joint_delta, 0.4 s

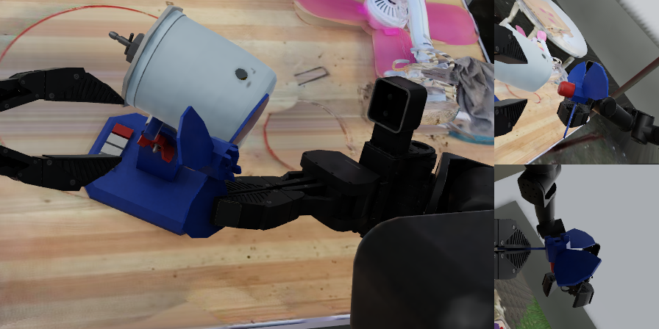R joints -17 -45 40 -115 -77 18 57, 282 54 282, -24 92 30, 79 37 -49, 3. L joints 53 86 47 -121 39 -22 -47, 354 156 307, 20 -90 -38, -81 7 -58, 46. Camera 4 201 850, 48 -26 -84, -16 -96 21

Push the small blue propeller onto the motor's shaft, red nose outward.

R500500500500500500500497 L453550555415455555476501
